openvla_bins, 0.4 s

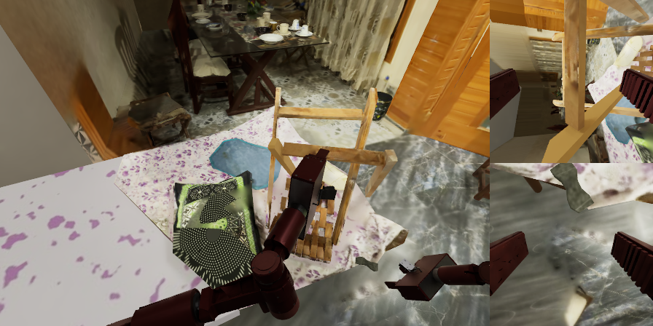R 517 389 791, -17 46 87, 83 -41 37, 76. L 186 18 577, 51 -49 71, 2 83 56, 92. Base. Camera 921, -2 -71 -70

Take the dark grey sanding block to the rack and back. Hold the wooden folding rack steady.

128 128 128 128 128 128 208 128 128 128 128 128 128 255 144 124 133
